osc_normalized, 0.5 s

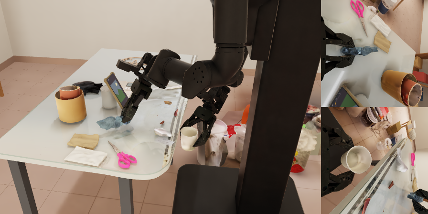R 93 50 -100, 46 60 -65, 79 -61 0, 63. L 341 114 33, 46 34 -82, 41 -90 -14, 18. Camera 52 1114 678, 12 -86 -49, -99 -14 0

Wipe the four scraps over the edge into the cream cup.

[0.011, 0.085, -0.001, -0.013, -0.004, -0.005, -0.11, -0.061, 0.084, 0.171, -0.047, 0.125, -0.525, 1.00]
